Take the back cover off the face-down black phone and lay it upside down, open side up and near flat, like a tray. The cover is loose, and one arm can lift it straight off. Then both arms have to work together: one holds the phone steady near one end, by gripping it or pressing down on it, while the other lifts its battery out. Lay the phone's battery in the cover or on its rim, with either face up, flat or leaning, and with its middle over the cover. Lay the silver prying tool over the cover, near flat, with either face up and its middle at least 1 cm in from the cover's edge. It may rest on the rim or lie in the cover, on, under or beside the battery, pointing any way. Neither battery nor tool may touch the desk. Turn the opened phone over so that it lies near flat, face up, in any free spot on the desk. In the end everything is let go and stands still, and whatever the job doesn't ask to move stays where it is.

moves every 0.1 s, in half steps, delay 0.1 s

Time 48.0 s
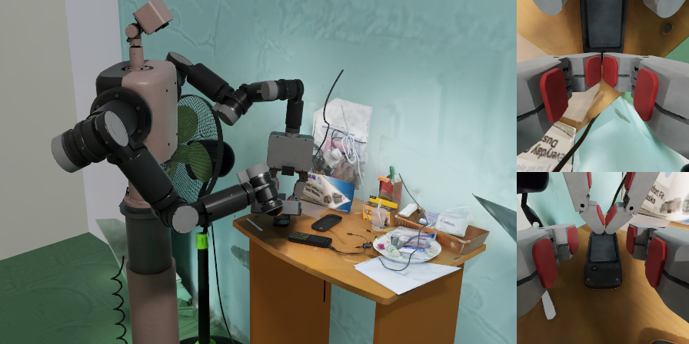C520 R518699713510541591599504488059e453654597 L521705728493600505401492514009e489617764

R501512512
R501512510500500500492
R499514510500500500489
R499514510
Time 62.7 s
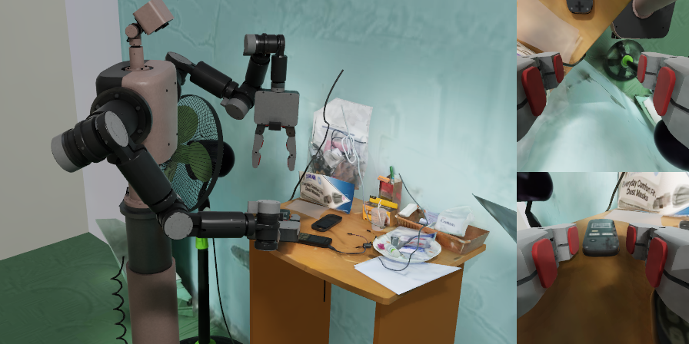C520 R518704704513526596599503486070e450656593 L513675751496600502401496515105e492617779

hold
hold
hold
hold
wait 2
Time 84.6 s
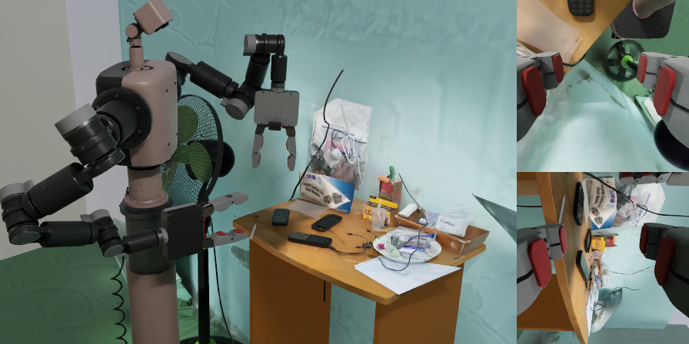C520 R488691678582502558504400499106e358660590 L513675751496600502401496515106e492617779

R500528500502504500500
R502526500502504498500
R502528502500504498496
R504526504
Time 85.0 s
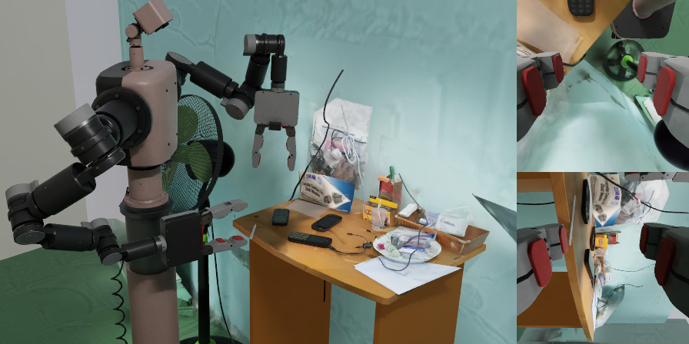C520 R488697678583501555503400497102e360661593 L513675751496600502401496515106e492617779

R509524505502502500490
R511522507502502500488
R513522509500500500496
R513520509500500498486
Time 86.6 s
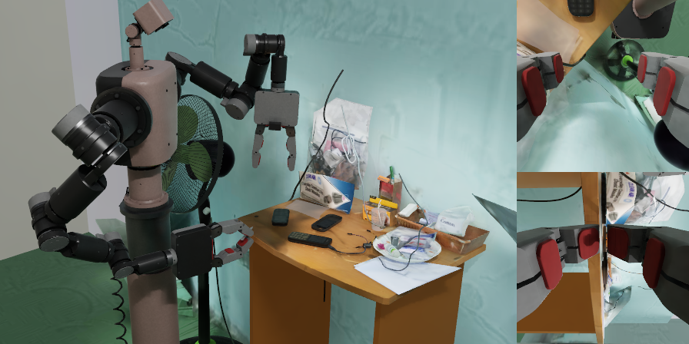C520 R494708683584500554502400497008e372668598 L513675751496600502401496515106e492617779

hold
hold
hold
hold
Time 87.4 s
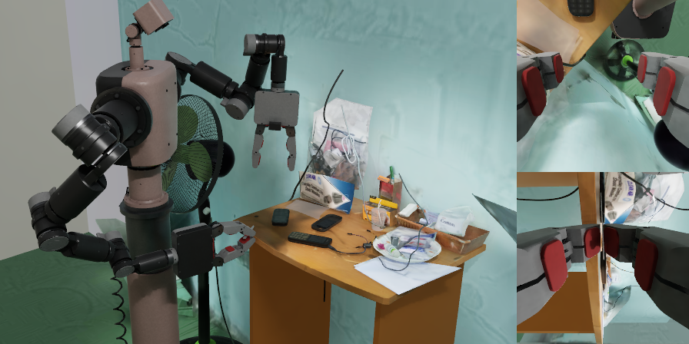C520 R495707682584500554502400497010e371668599 L513675751496600502401496515106e492617779

R506462503
R511446505500498502500
R539440508495492507500
R568440511489486511500
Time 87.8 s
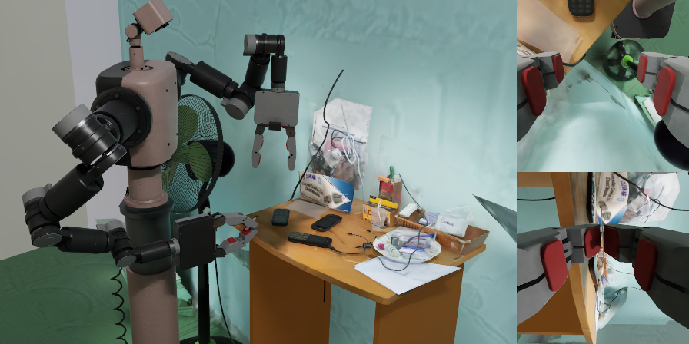C520 R497700684583503555504400499010e369666599 L513675751496600502401496515106e492617779

R583434507487484513500
R587436509488484515500
R592432510487484513500
R592430512487484511500
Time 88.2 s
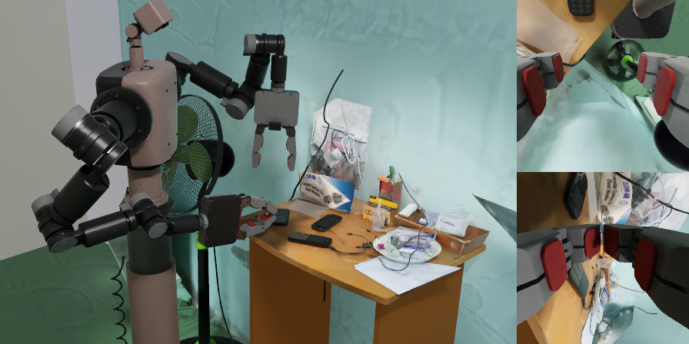C520 R513690687574519565516402510010e381670600 L513675751496600502401496515106e492617779

R592430514485482512500
R590430515485482514500
R590432515485482514500
R592432514487482511500
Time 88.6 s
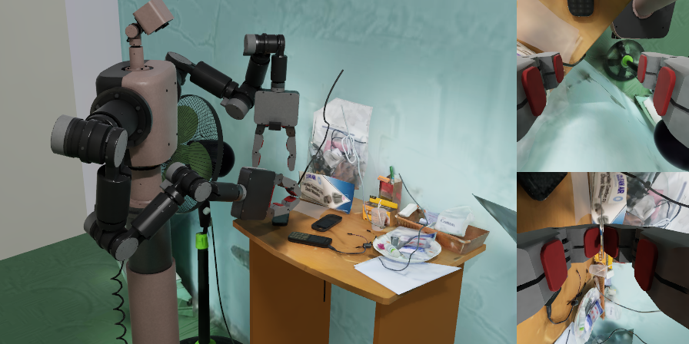C520 R531677690561534571525406523010e418672600 L513675751496600502401496515106e492617779

R594432512485482512500
R594434512485484514500
R557454506493492507500
R518480500
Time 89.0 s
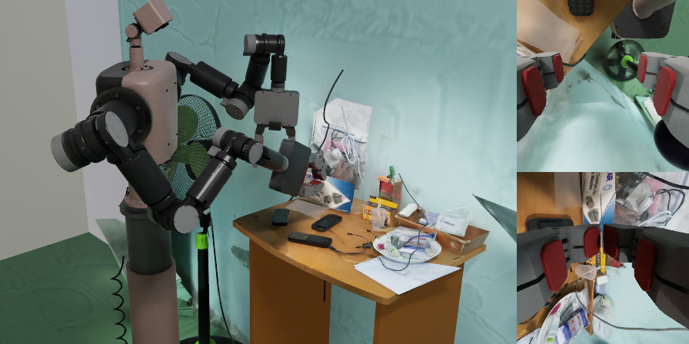C520 R548665693549546574531412535010e453654597 L513675751496600502401496515106e492617779

hold
hold
hold
R500504502e504496500
R501518512498496504500e510488501
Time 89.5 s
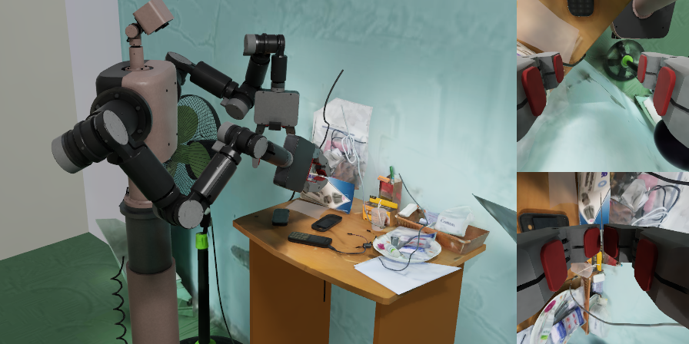C520 R549664693548547574531412536010e456651597 L513675751496600502401496515106e492617779

R502534520495494509500e520476502
R505546524495494513500e526468503
R508554523496494517500e528462503
R510560517496496519500e531454505
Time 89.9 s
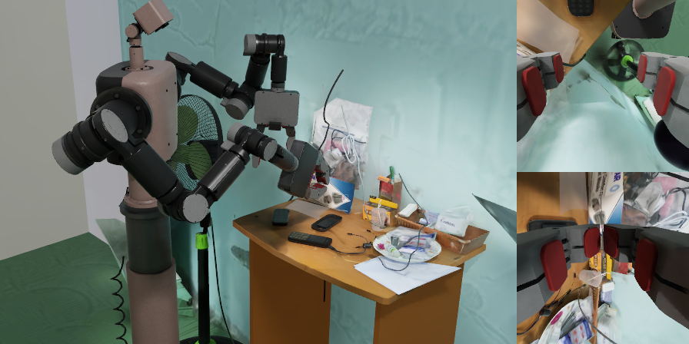C520 R550673697541553574536416540010e459646597 L513675751496600502401496515106e492617779

R515556508496500519500e531452505
R518556498496504521500e529450505
R521548490498506518500e527450505
R522540482498508516500e521454504
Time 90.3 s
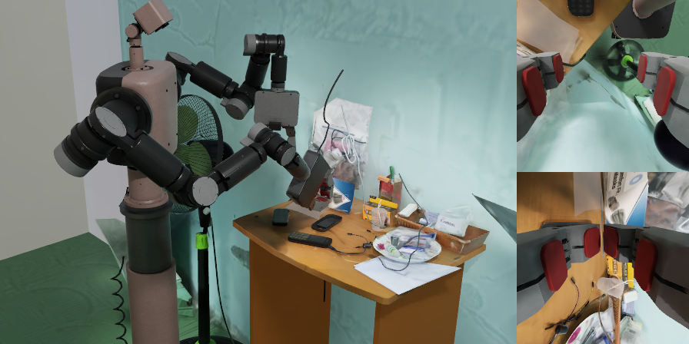C520 R553685698533560573548423541010e465637598 L513675751496600502401496515106e492617779

R522532480499508514500e517458504
R520522482499508510500e512468503
R513512487499506506500e506484501
R505502493e502496500
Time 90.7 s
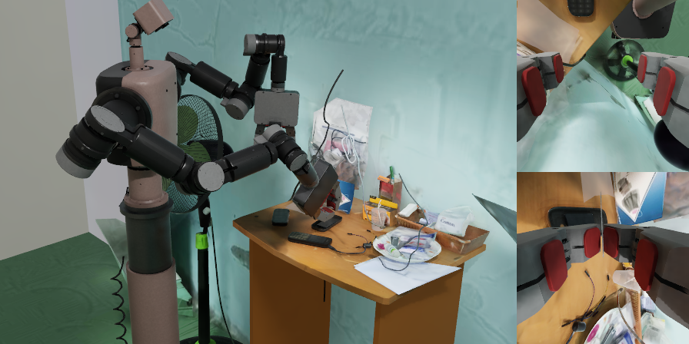C520 R557692694532563570557428539010e469629599 L513675751496600502401496515106e492617779

hold
hold
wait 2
R500504504498500498500
R503508506498498496500
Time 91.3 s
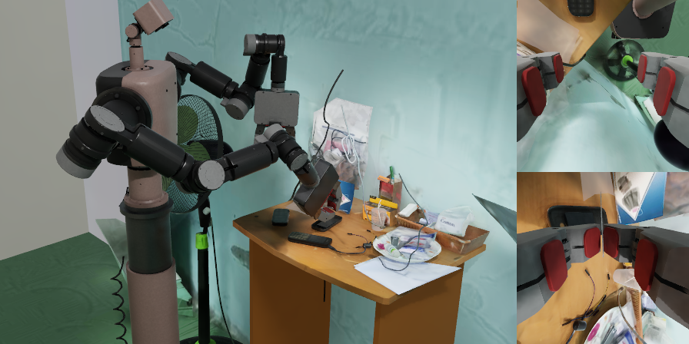C520 R557692694532564570558428539010e469628599 L513675751496600502401496515106e492617779

R505512510493498493500
R505520512491498493500
R503520514493496493500
R503522510493498495500
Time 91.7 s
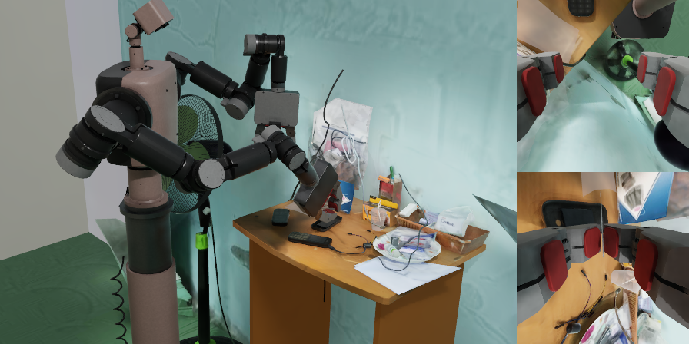C520 R558695696534565568554427543010e469629601 L513675751496600502401496515106e492617779

R501522506
R498522502
R500518500e504494496
R500512500e505492493
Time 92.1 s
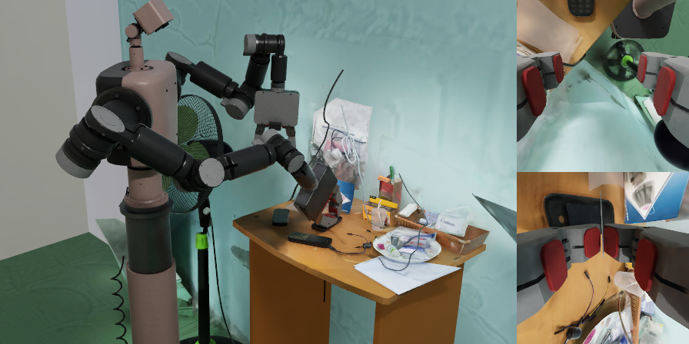C520 R559699698535566567552427545010e469629603 L513675751496600502401496515106e492617779

R500506498500500500511
R500500498500500500511
R500498500500500500510
R500496500500500500507
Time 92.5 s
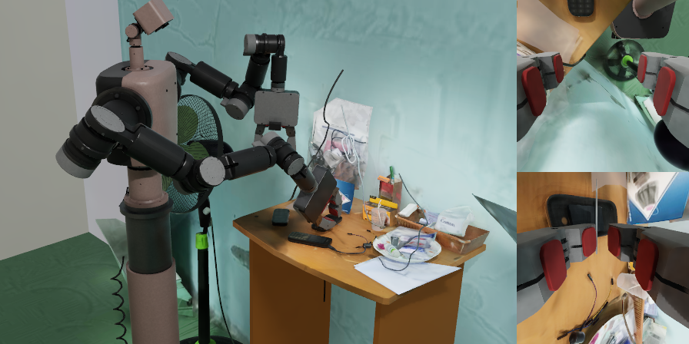C520 R559700697535566567552427545022e469628603 L513675751496600502401496515106e492617779

hold
hold
R500494498
R500488496500500500507
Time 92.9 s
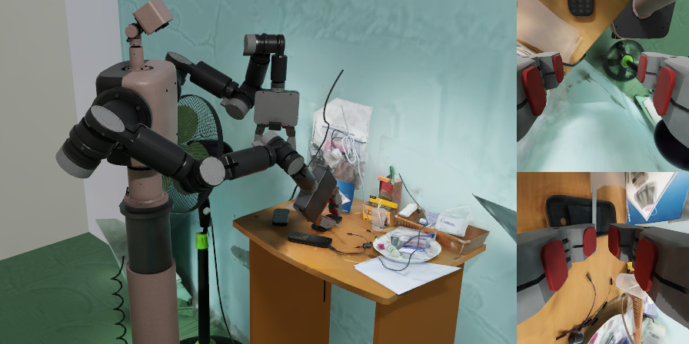C520 R558699698535566567552427545025e469628602 L513675751496600502401496515106e492617779

R497476492500500500514
R495466490500500500510
R496464482500500498518
R496466478500500498517e504496463
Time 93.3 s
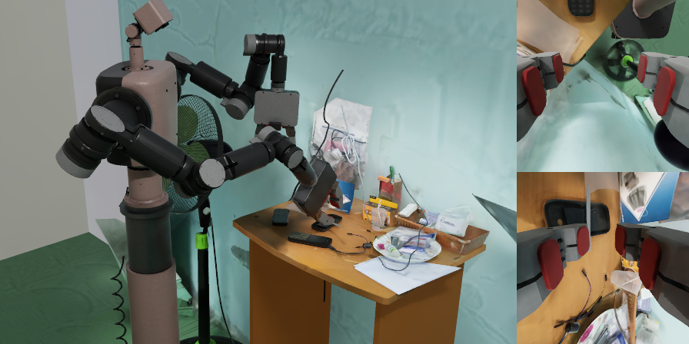C520 R558693696535566567552427545044e469628599 L513675751496600502401496515106e492617779

R495468474500500500523e504492465
R495470470498500500517
R495464472500500500523
R495464472500500500517
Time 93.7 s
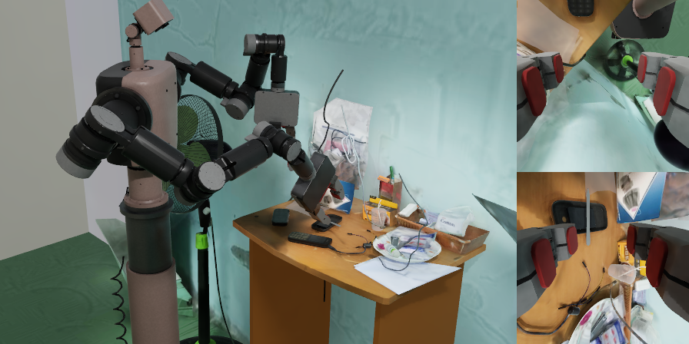C520 R556688691534566566552428545077e470628592 L513675751496600502401496515106e492617779

R497466472500500500524
R495466472500500500517
R496480482500500500507
R501494494
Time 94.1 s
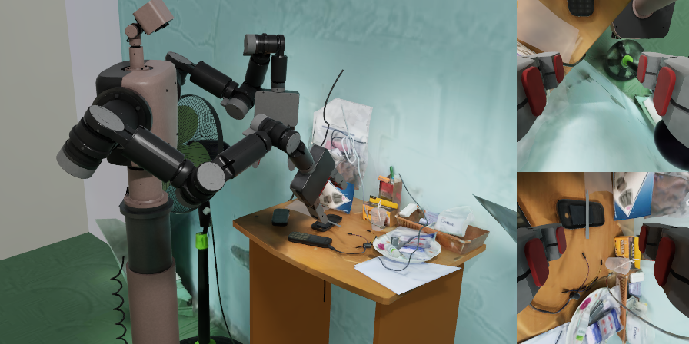C520 R555681685534566566552428546105e470626587 L513675751496600502401496515106e492617779

hold
hold
hold
hold
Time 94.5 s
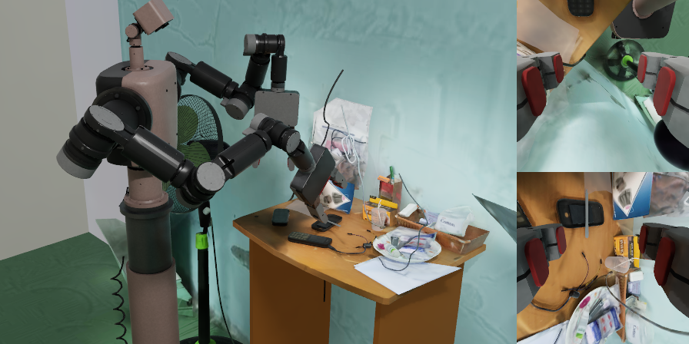C520 R555681685534566566552428545105e470626586 L513675751496600502401496515106e492617779

hold
hold
hold
hold
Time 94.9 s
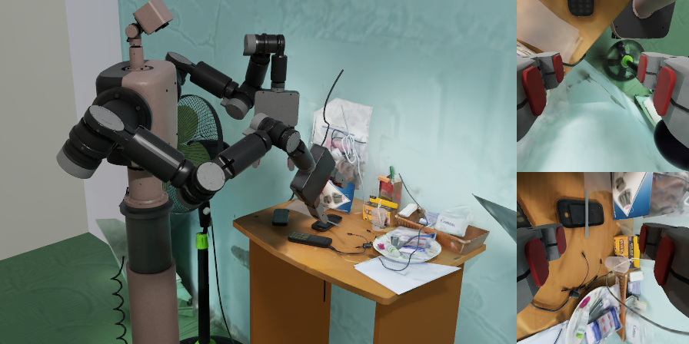C520 R555681685534566566552428545105e470626586 L513675751496600502401496515106e492617779

hold
hold
hold
hold
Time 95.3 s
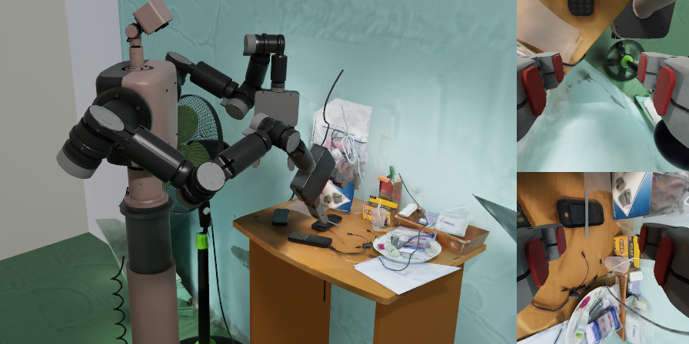C520 R555681685534566566552428545105e470626586 L513675751496600502401496515106e492617779

done
